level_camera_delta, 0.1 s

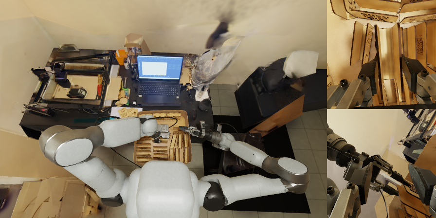R 121 908 256, -97 -10 21, 2 88 47, 51. L -4 987 206, 18 98 -1, -4 0 -100, 29. Camera 1158, 2 92 39, 100 -2 0

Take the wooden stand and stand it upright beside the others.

R501501500500500500502 L501504501500500500490
